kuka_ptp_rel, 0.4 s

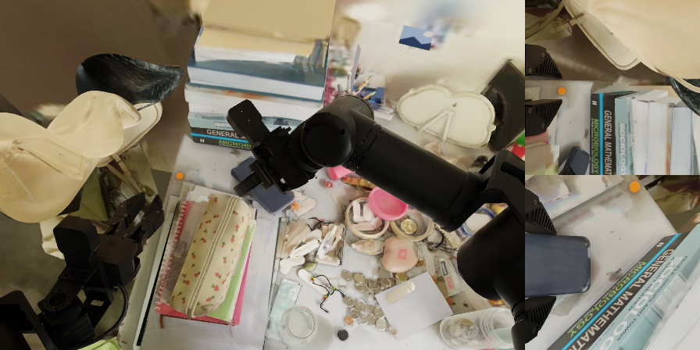R joints -75 -15 79 -75 -103 63 -33, 508 67 35, 25 27 -93, 71 -70 -1, 73. L joints 48 48 20 -151 58 27 32, 393 264 119, 88 -6 -47, -7 -100 0, 25. Camera 156 18 744, 45 5 -89, 10 -99 0

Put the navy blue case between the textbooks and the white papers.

R: PTP_REL {A1 -4.99, A2 0.29, A3 7.53, A4 -0.74, A5 19.90, A6 -2.81, A7 28.81}
R: GRIP(62.1)
L: GRIP(26.2)
